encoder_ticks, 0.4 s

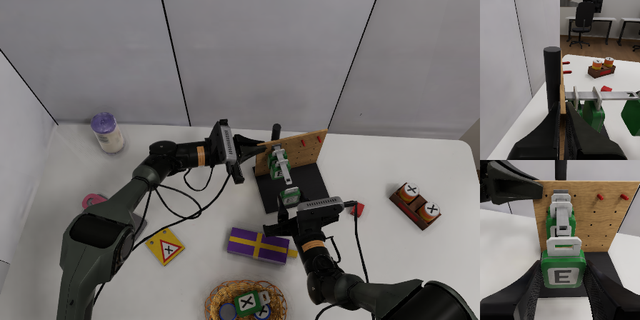R joints 37 115 -41 29 -52 -12, 409 -88 119, 90 25 -35, 27 -96 1, 44. L joints -15 143 -106 83 -59 -59, 521 -12 161, 29 -94 -20, -96 -29 0, 5. Camera 76 8 942, 46 3 -89, 5 -100 -1
2469,3357,1581,2377,1452,1917,44,1880,3673,846,2991,1380,1381,5

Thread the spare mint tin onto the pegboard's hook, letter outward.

2454,3371,1544,2365,1471,1916,0,1880,3673,846,2991,1380,1381,0
